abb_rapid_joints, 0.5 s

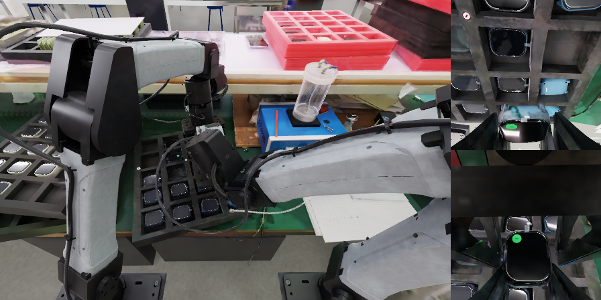R joints 55 86 39 8 30 22, 286 37 114, 79 26 -55, 32 -95 0, 37. L joints -26 121 106 -87 10 -44, 308 44 120, -25 -8 -96, 32 -95 -1, 50. Camera -62 2 516, 69 -2 -72, -1 -100 1
T_ROB_R: MoveAbsJ [55.4,86.3,38.7,8.3,30.4,22.4], vmax, fine, tool0;
T_ROB_R: g_MoveTo 36.7;
T_ROB_L: MoveAbsJ [-26.1,120.5,105.9,-87.0,10.4,-43.6], vmax, fine, tool0;
T_ROB_L: g_MoveTo 49.8;

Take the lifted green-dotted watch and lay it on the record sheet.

T_ROB_R: MoveAbsJ [56.5,77.0,32.7,4.1,31.1,23.4], vmax, fine, tool0;
T_ROB_R: g_MoveTo 30.2;
T_ROB_L: MoveAbsJ [-27.0,115.6,104.0,-84.8,4.8,-44.8], vmax, fine, tool0;
T_ROB_L: g_MoveTo 49.7;
